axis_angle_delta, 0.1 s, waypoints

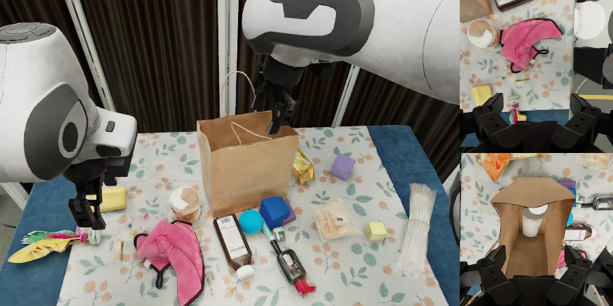R 541 -44 292, -8 23 -97, -94 -34 0, 75. L 325 253 290, -3 0 -100, -100 -1 3, 85. Camera -9 29 818, 65 0 -76, 0 -100 0

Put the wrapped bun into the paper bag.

right position: 0.0 -0.3 0.8; rotation: -0.27 0.46 -0.85 0.3; gripper: 8.5
